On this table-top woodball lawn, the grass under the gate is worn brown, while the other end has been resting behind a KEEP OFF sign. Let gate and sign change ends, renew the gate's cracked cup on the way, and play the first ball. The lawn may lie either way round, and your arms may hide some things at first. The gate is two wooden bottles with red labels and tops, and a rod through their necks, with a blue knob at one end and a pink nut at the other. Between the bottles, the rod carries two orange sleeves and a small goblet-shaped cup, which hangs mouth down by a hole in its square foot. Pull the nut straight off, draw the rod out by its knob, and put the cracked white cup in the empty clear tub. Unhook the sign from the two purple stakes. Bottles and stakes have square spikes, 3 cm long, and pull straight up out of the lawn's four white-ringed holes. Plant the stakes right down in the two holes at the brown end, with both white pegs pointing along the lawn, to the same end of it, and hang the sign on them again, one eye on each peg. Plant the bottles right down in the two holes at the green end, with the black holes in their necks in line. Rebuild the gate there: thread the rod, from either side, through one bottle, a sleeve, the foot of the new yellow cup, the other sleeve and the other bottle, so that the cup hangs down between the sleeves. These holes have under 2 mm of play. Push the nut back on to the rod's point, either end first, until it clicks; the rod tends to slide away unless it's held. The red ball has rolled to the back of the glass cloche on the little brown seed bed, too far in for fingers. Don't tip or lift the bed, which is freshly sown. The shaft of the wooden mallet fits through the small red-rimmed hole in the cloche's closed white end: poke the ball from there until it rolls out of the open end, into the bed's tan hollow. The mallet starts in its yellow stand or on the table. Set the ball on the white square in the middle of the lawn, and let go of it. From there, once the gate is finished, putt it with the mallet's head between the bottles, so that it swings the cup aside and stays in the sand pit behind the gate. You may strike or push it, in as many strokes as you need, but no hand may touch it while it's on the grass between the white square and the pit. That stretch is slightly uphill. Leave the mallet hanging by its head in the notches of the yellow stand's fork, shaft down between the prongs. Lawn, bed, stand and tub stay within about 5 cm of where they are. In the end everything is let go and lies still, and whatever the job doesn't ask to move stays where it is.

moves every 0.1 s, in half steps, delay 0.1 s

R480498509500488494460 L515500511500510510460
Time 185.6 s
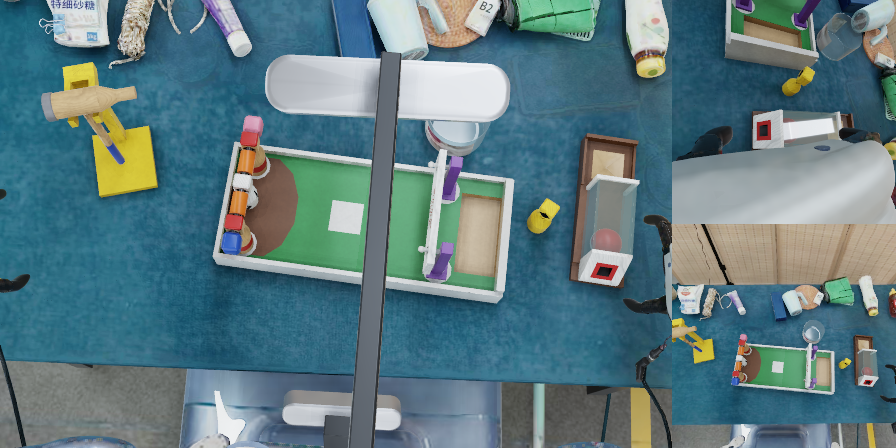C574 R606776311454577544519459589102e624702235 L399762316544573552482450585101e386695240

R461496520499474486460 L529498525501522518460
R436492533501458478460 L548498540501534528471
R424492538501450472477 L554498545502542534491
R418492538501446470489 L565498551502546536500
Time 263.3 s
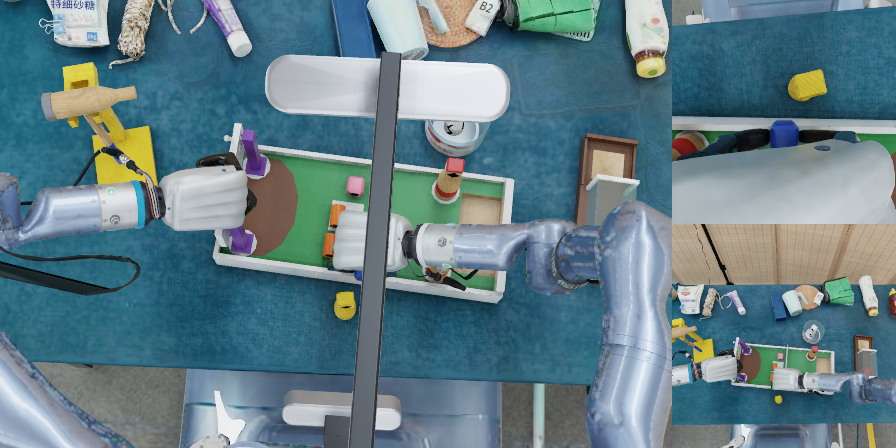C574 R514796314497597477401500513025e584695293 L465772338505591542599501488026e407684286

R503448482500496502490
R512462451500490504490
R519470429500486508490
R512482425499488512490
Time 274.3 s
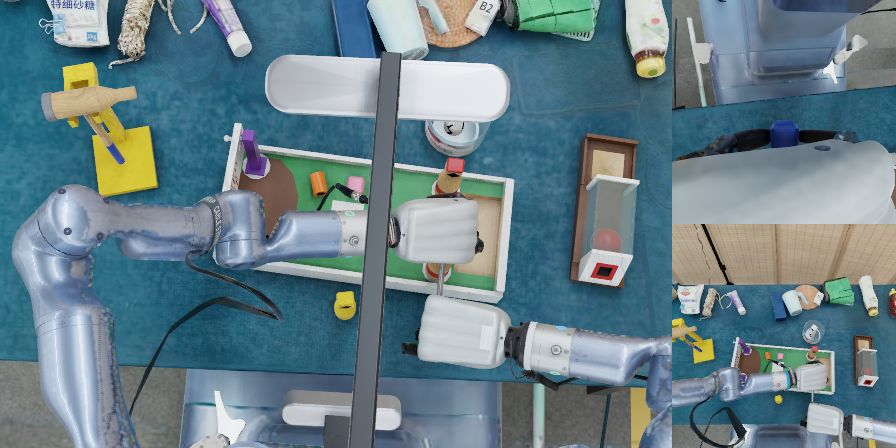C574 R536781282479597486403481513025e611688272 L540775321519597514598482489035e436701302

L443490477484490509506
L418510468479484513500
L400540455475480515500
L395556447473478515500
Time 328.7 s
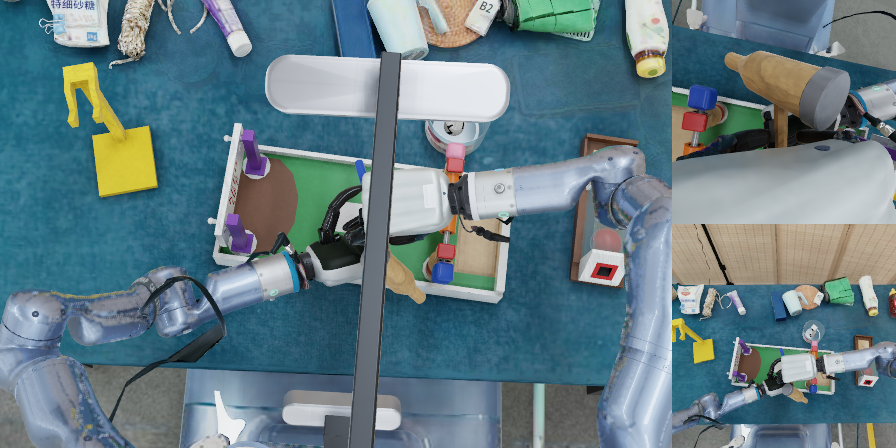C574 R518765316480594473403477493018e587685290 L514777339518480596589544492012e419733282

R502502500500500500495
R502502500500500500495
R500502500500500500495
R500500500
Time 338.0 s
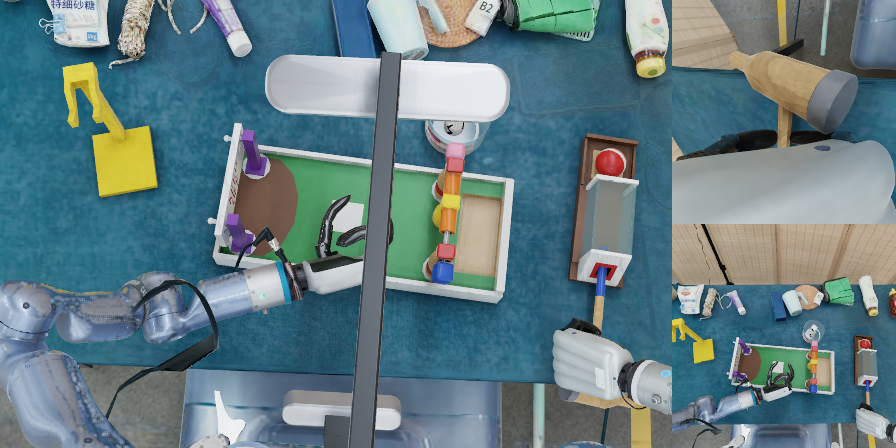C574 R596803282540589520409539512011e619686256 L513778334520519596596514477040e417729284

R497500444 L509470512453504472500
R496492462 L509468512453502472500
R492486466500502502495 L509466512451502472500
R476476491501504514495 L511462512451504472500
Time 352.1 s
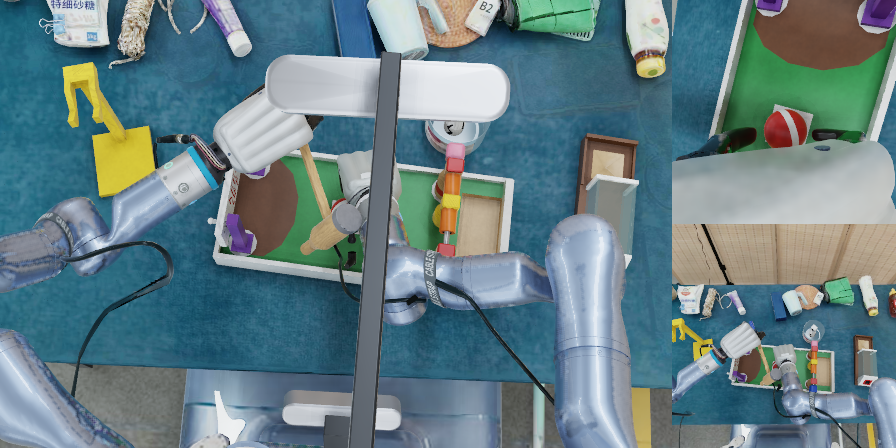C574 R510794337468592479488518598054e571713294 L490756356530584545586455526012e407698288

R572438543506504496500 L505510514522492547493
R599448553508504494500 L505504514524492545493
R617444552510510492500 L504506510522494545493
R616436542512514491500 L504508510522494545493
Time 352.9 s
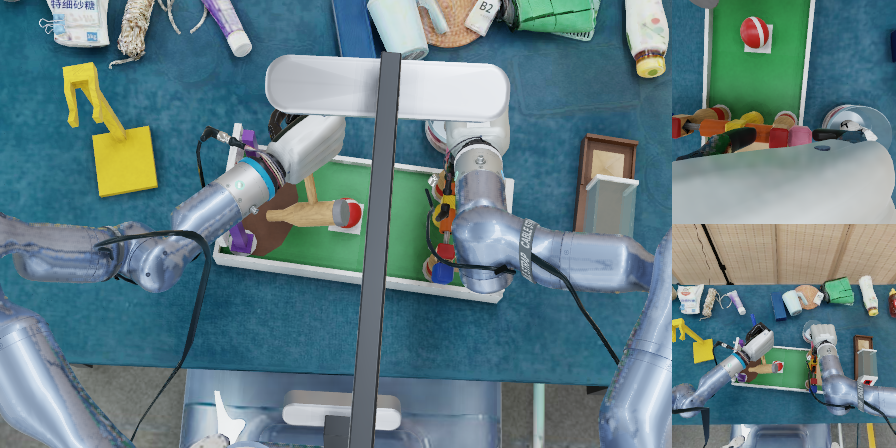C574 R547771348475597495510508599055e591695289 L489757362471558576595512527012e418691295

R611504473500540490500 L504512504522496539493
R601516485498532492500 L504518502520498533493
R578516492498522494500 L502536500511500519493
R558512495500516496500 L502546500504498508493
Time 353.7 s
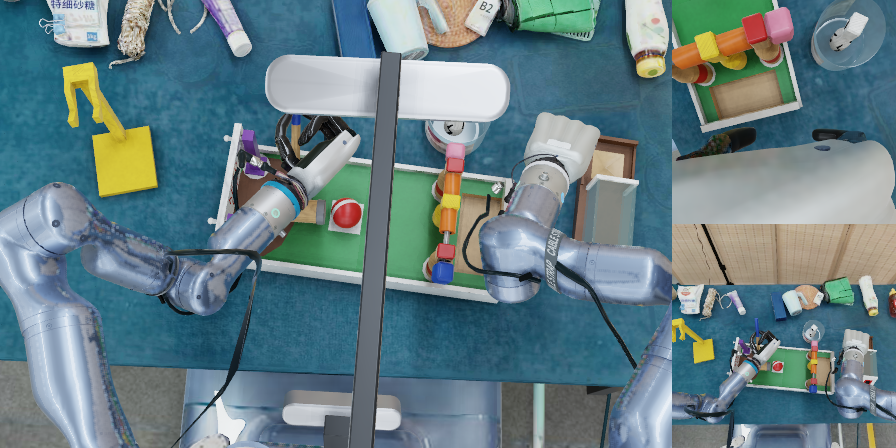C574 R572773343481598502539506592055e597695286 L489768363455534583588533534012e433698301

hold
hold
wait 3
L588498494500498504493
L674498488500496506493
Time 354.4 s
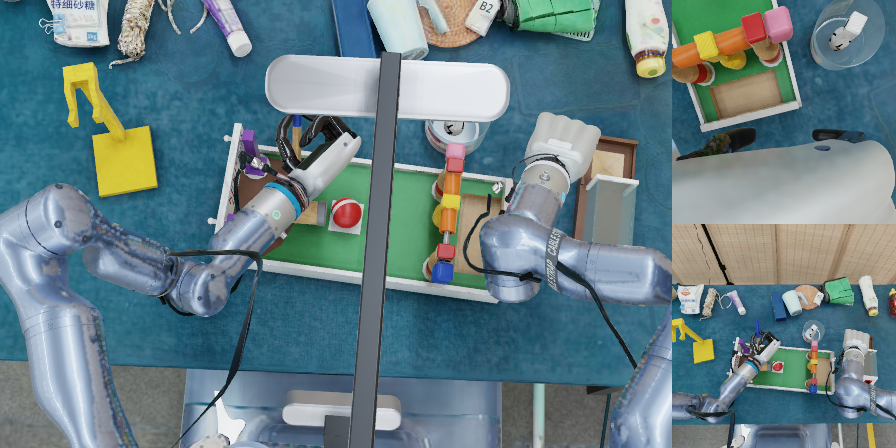C574 R572773343481598502539506592055e597695286 L491768364454532583587534535012e438700301

L727498475498496504493
L717502477500494506493
L629502482
L545506484e543498486
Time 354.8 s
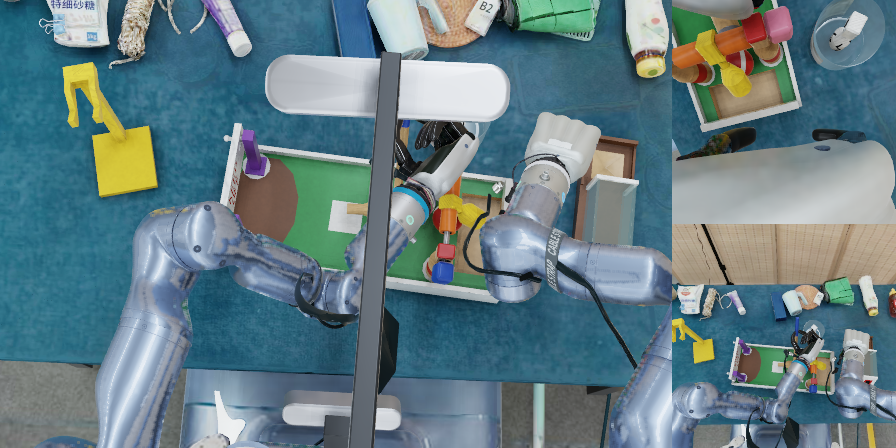C574 R572773343481598502539506592055e597695286 L530767361451529582585537538012e469704300

L494504500
L498496502
hold
hold
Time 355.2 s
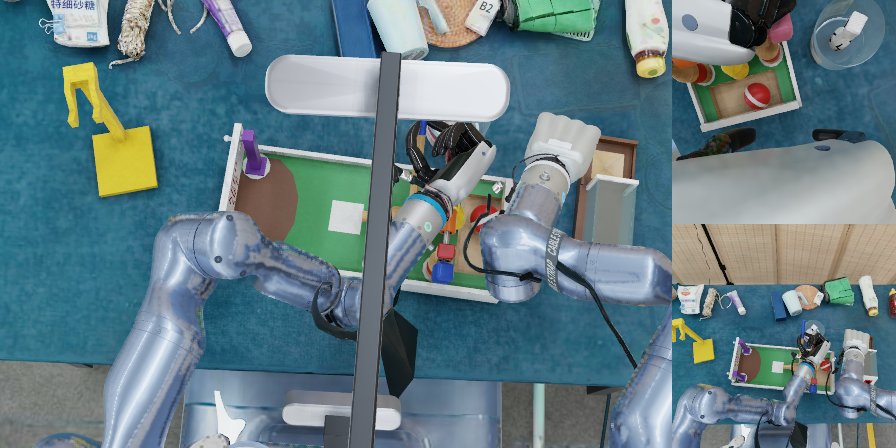C574 R572773343481598502539506592055e597695286 L533768360450530582585538538012e474704298

hold
hold
hold
hold
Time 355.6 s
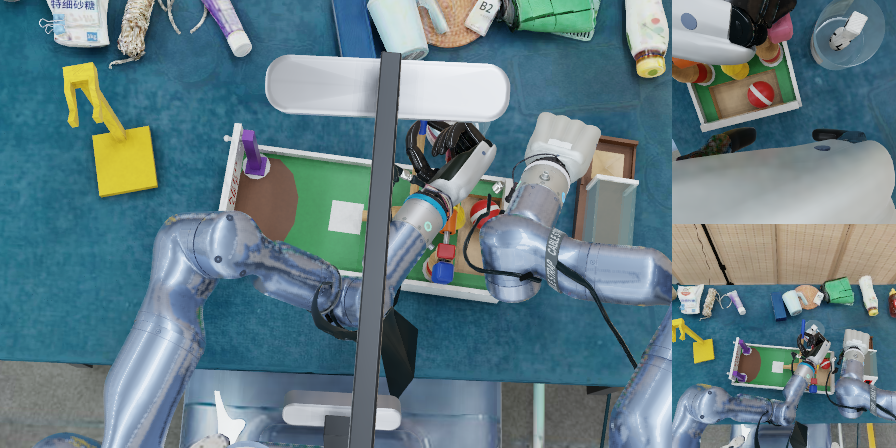C574 R572773343481598502539506592055e597695286 L533768360450530582585538538012e474704298

hold
hold
hold
hold
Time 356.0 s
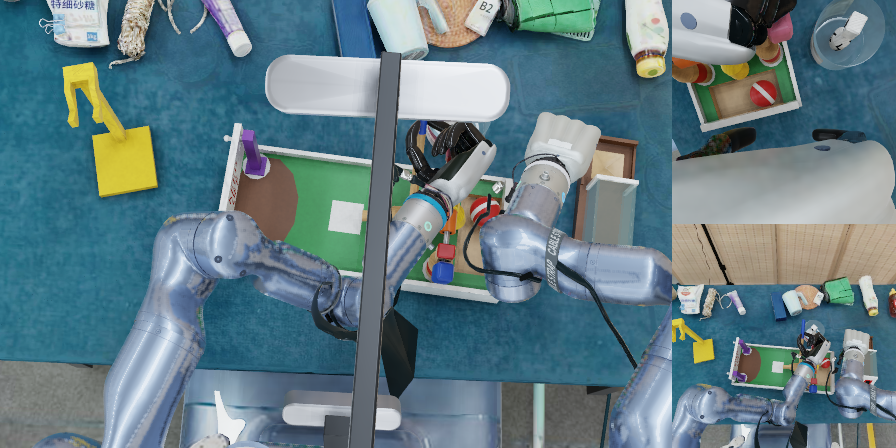C574 R572773343481598502539506592055e597695286 L533768360450530581585538538012e474704298

hold
hold
hold
hold
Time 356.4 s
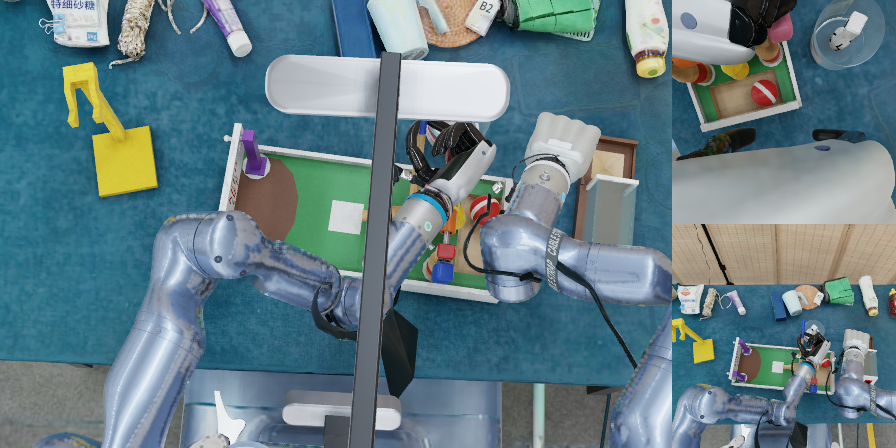C574 R572773343481598502539506592055e597695286 L533768360450530581585538538012e473704299

hold
L474500501
L448500505
L448482509
L464466506
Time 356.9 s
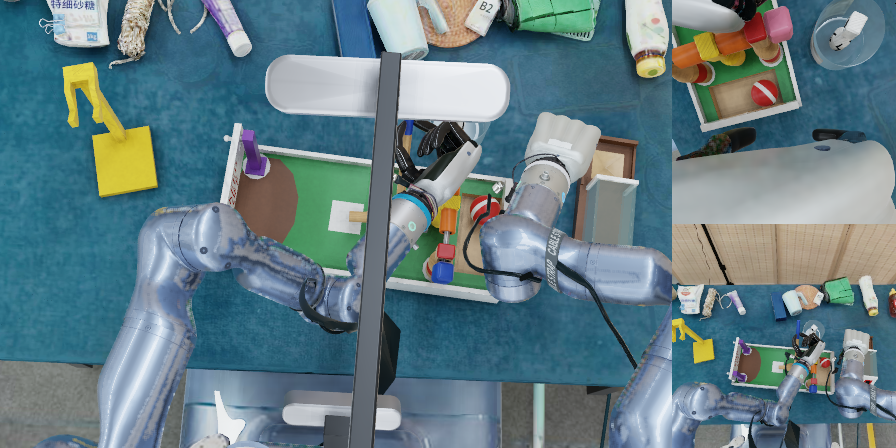C574 R572773343481598502539506592055e597695286 L527768360450530581584538538012e469702300

L476454505500498494493
L474452505499494488493
L461470512501488470493
L447490517502484456493
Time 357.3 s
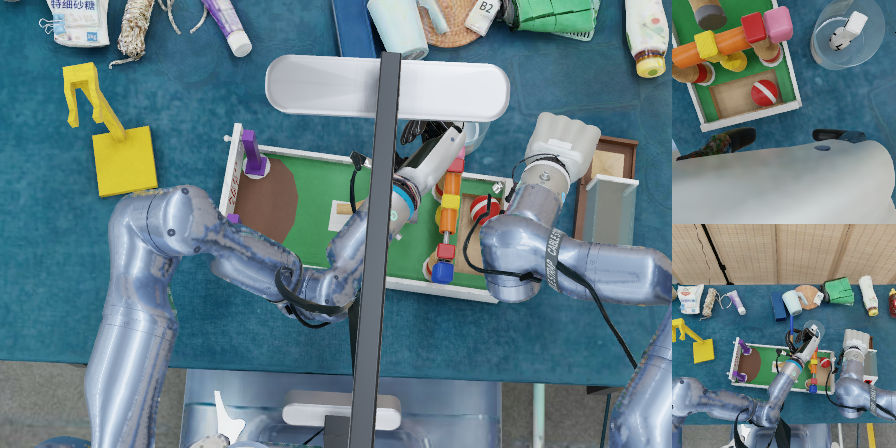C574 R572773343481598502539506592055e597695286 L521760361450534580586532540012e462698302

L435502517503480448493
L437506515503480446493
L432508509503480444493
L428508505503478444493
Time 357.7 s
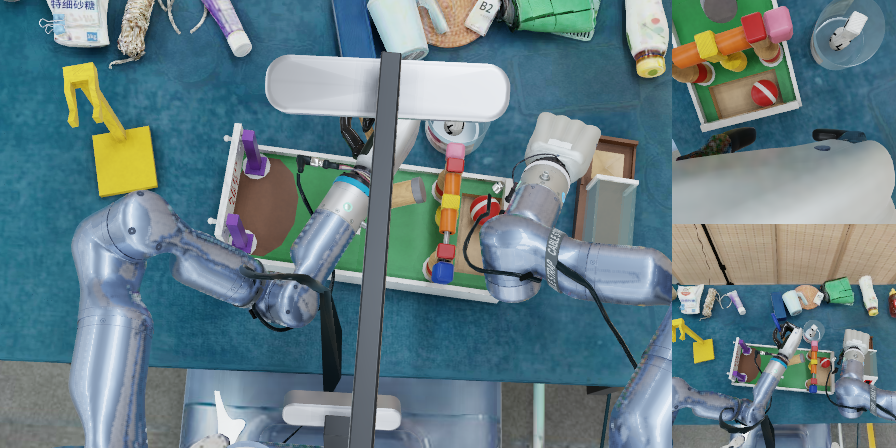C574 R572773343481598502539506592055e597695286 L508760364456551574585498552012e450708302

L426508502503478446493
L426508500503478446493
L424508496503478444493
L424510492503476444493
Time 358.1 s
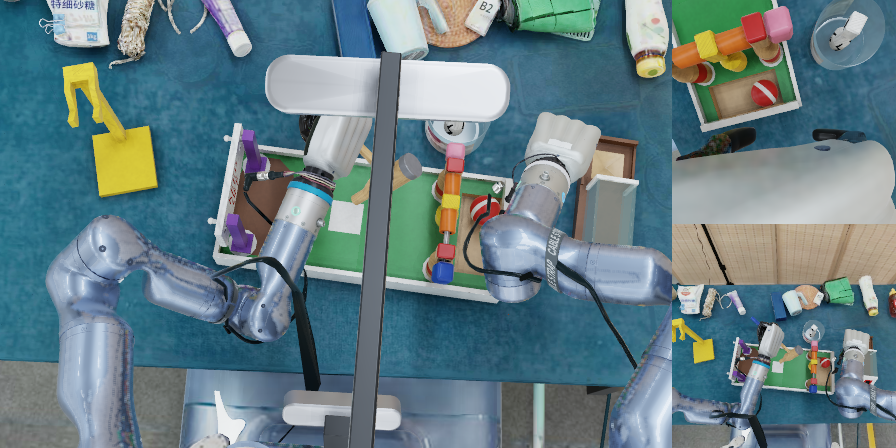C574 R572773343481598502539506592055e597695286 L493762365469566568569466564012e440720298

L421510488505476446493
L423510486505476446493
L423512484503476446493
L423512482503478446493
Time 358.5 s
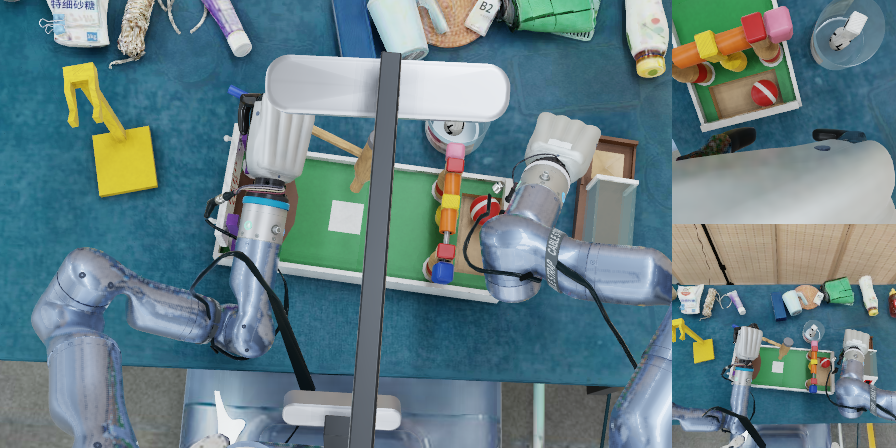C574 R572773343481598502539506592055e597695286 L478764362486574566538442572012e433730291

L423514480503476446493
L423516480503476446493
L427518478505476444493
L425518476505476446493
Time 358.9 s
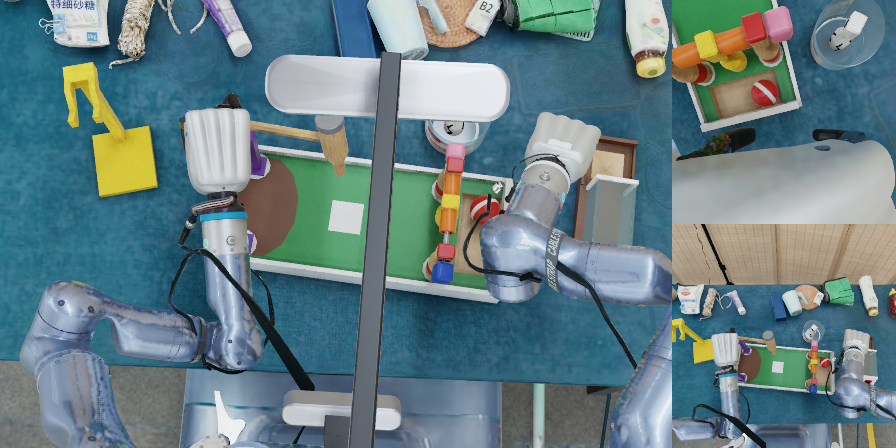C574 R572773343481598502539506592055e597695286 L463767358506574567500432574012e427737283

L429520475503476446493
L429520475503476446493
L433524473503476444493
L435526473503476444493
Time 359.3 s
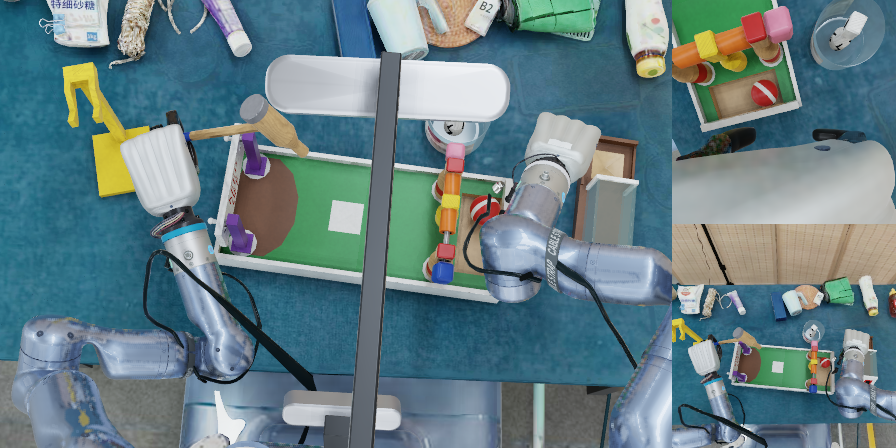C574 R572773343481598502539506592055e597695286 L449771354523565572462438568012e422742275

L437528473503476446493
L437528473503476446493
L445532475503478444493
L447532477503478444493
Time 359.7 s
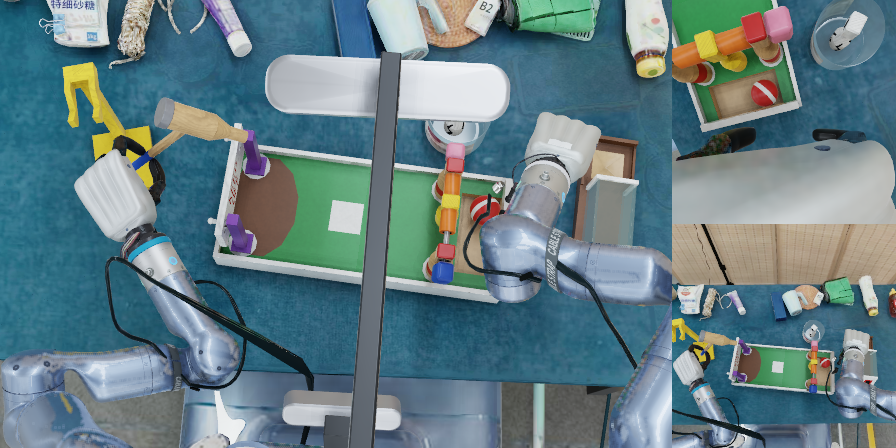C574 R572773343481598502539506592055e597695286 L437776349535550579430458557012e417745265

L451534476503478446493
L451534476503478446493
L459530484502482456493
L468524492502486466493
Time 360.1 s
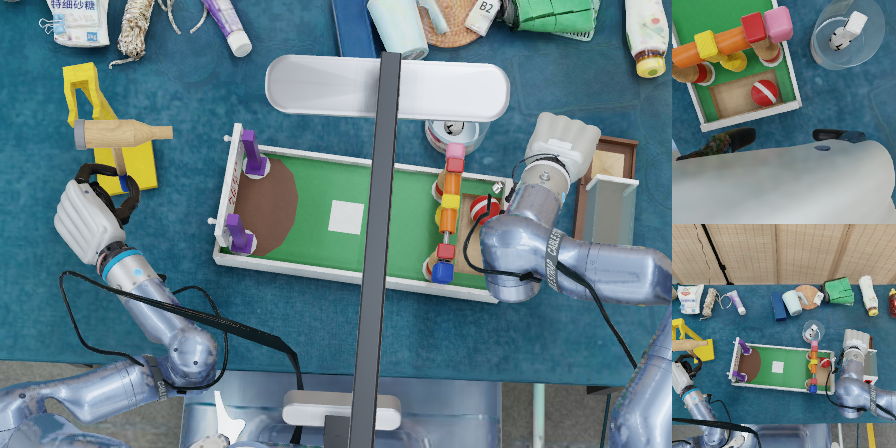C574 R572773343481598502539506592055e597695286 L427782344539533586411488544012e413746257

L480514509503494480493e488490505
L487510523500498492493e491486522
L495504520
L502502508
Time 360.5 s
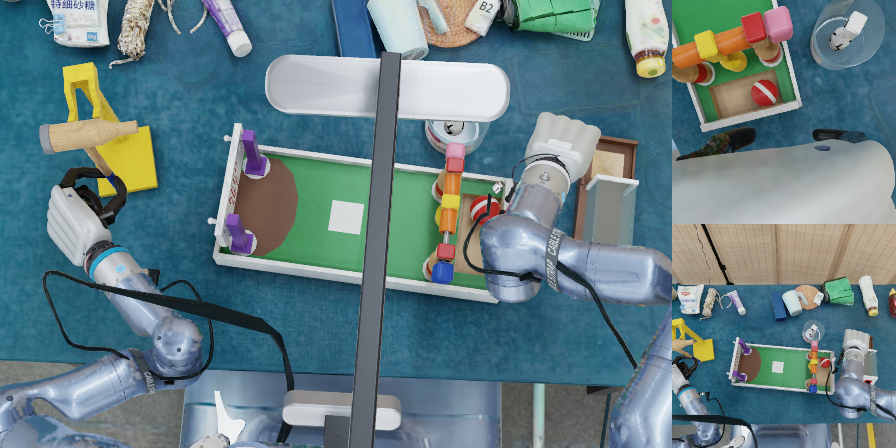C574 R572773343481598502539506592055e597695286 L423785346538528588408499540012e411744256

hold
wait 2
L498500506500494500493
L498500510500490498493
L499500518498490498493
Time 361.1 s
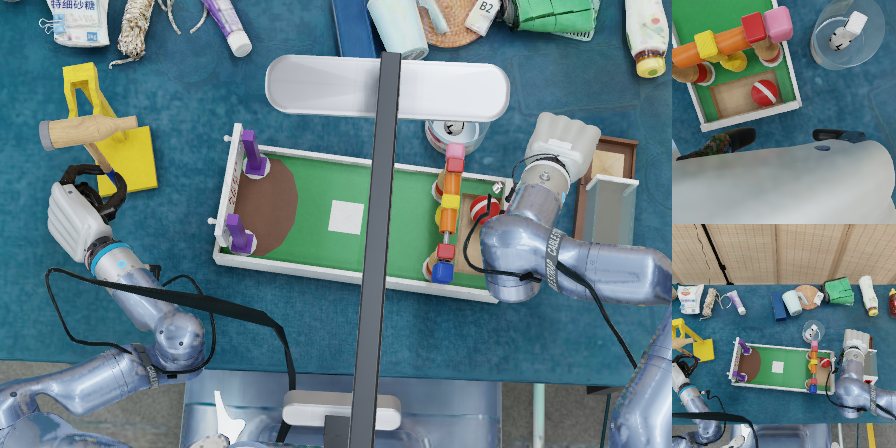C574 R572773343481598502539506592055e597695286 L423785347536528589407499538012e412745258

L495502526498492500493
L494500532
L496502536e502484536
L496502536e500482536
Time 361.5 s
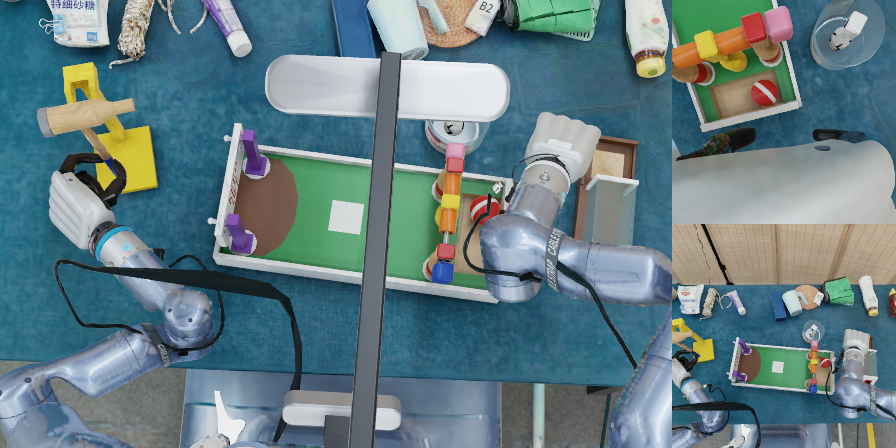C574 R572773343481598502539506592055e597695286 L422785352532528590406500533012e416745262

L496502532
L497502522
L499508512
L498512506
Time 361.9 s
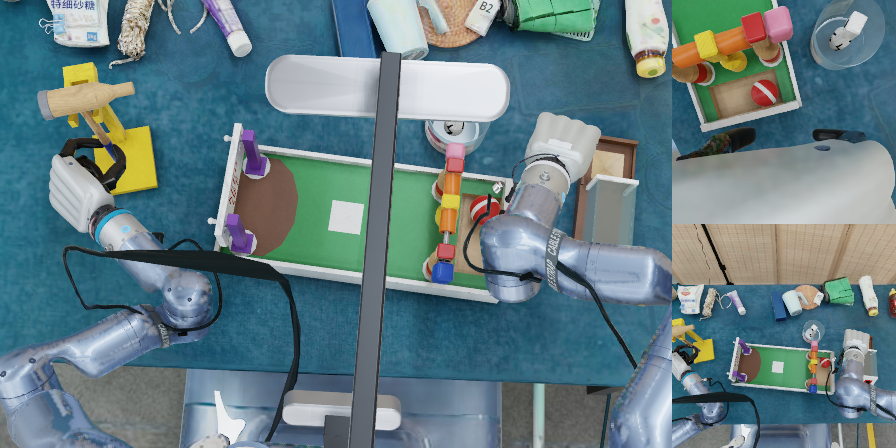C574 R572773343481598502539506592055e597695286 L421786358532528590406499534012e416743267

L500514504
L502514502e500494510
L504516500e501494512
L500516500
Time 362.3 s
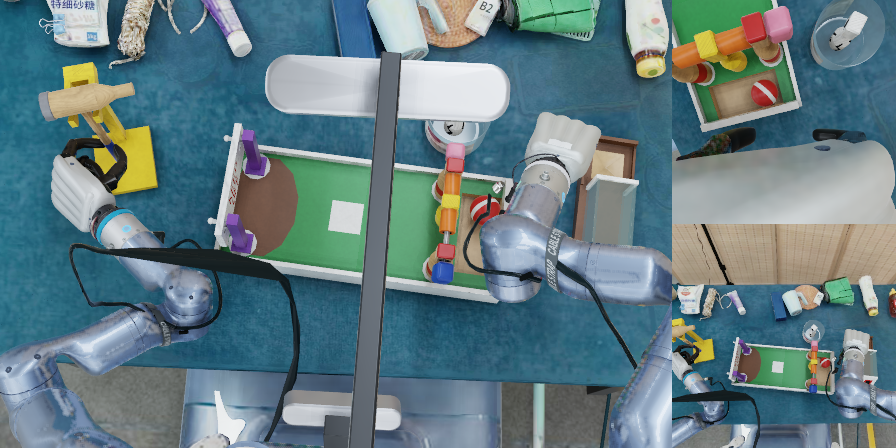C574 R572773343481598502539506592055e597695286 L421789359532528590406500534012e417743268

L500510500
L502504500500502500539
L504502500500502498539
L502500500500500500525
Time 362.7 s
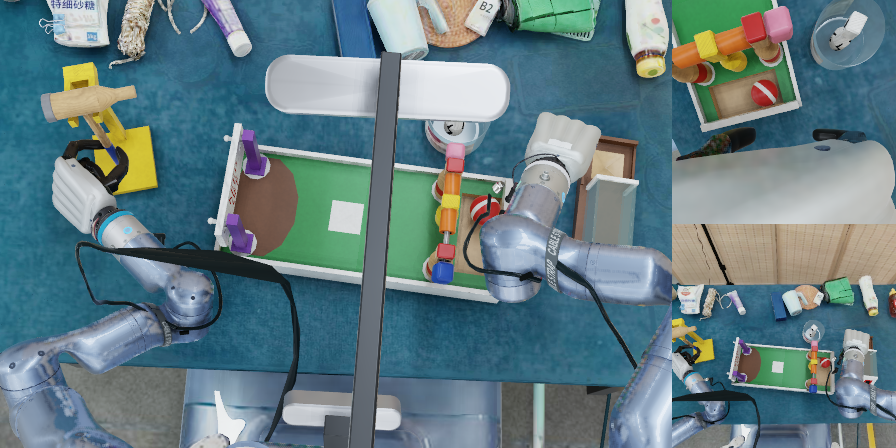C574 R572773343481598502539506592055e597695286 L421790359532528590406500534026e417743269

L500500500500500500506
hold
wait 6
L493496482
L488490467
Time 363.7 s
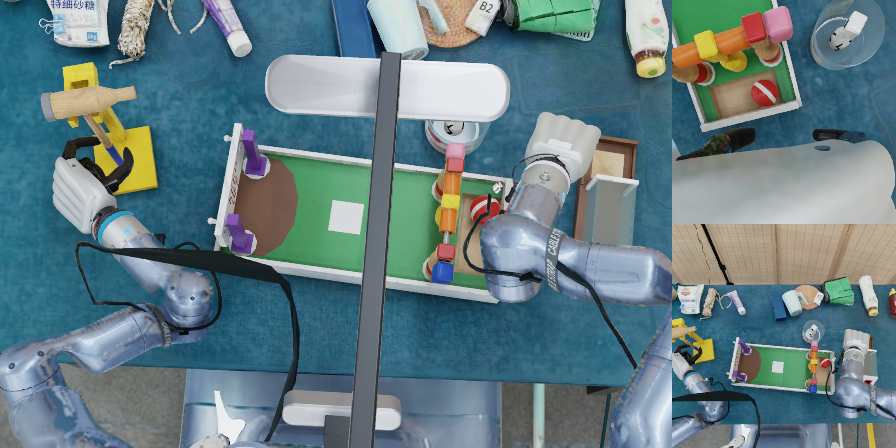C574 R572773343481598502539506592055e597695286 L421790358533528590406500534038e417743268

L478484449
L475482443
L478486451
L482490461
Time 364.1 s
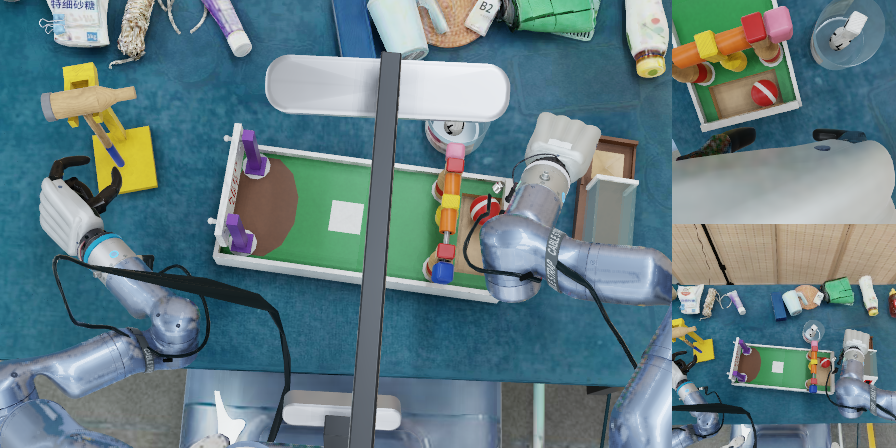C574 R572773343481598502539506592055e597695286 L417787349533528590406500534038e411742262

L491494480
L496498492
hold
hold
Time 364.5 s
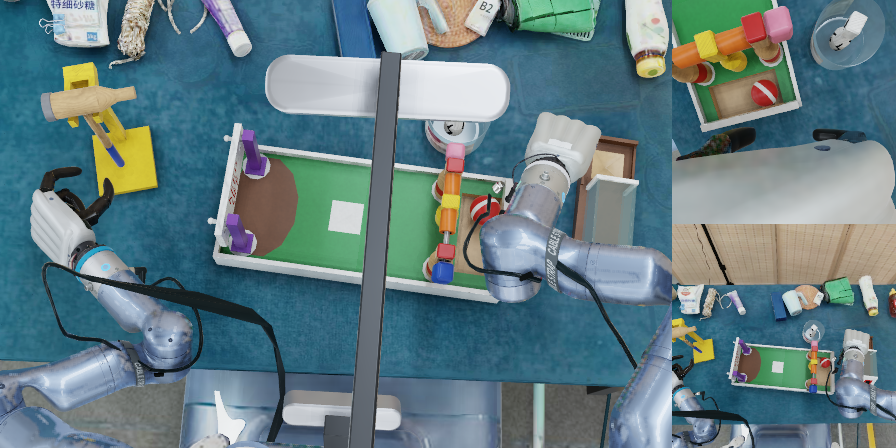C574 R572773343481598502539506592056e597695286 L416786345533528590406500534038e409741259

hold
hold
hold
hold
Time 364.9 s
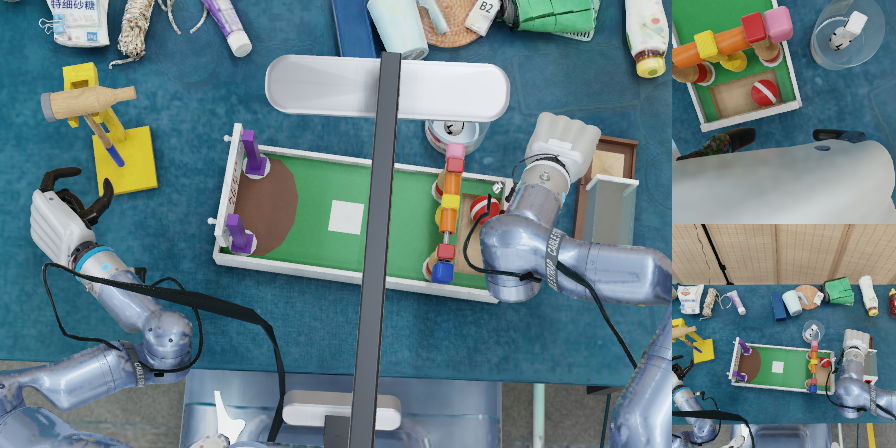C574 R572773343481598502539506592056e597695286 L416786345533528590406500534038e409741259

hold
hold
hold
hold
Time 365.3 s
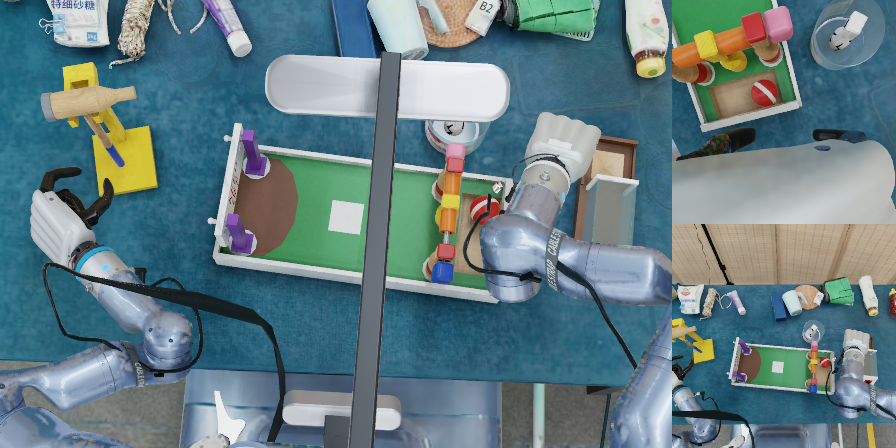C574 R572773343481598502539506592056e597695286 L416786345533528590406500534038e409741259

hold
hold
hold
hold
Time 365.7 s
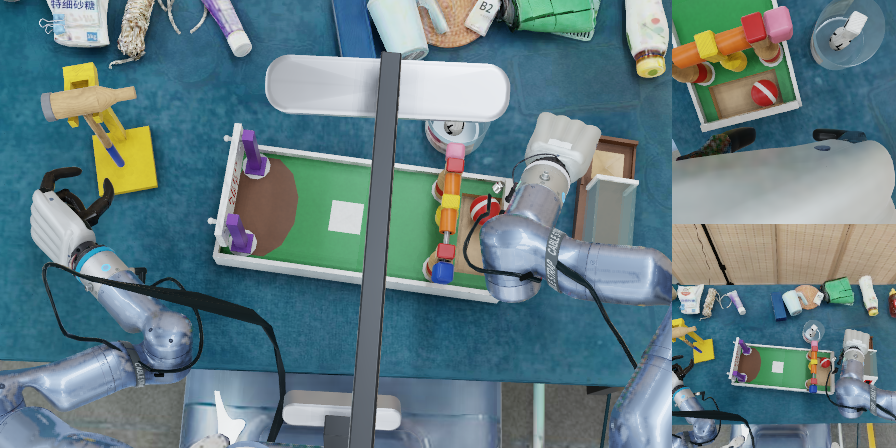C574 R572773343481598502539506592056e597695286 L416786345533528590406500534038e409741259

done
